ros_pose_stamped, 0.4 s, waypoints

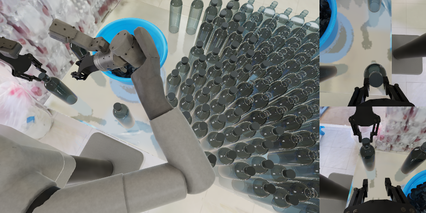R 337 -10 293, -16 79 -59, 98 20 -1, 35. L 282 143 236, 5 -50 -87, -99 -10 0, 29. Camera 164 -384 788, 31 14 -94, 40 -92 0
right_pose: {position: {x: 0.3365, y: -0.0097, z: 0.2932}, orientation: {x: -0.566, y: -0.688, z: -0.286, w: 0.353}}
right_gripper: {position: 0.0346}
left_pose: {position: {x: 0.2818, y: 0.1428, z: 0.2361}, orientation: {x: 0.717, y: -0.648, z: 0.191, w: 0.174}}
left_gripper: {position: 0.0286}

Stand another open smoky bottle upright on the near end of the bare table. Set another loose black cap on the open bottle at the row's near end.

right_pose: {position: {x: 0.3363, y: -0.0094, z: 0.2933}, orientation: {x: -0.565, y: -0.689, z: -0.286, w: 0.353}}
left_pose: {position: {x: 0.2816, y: 0.1430, z: 0.2321}, orientation: {x: 0.725, y: -0.661, z: 0.144, w: 0.132}}
left_gripper: {position: 0.0116}
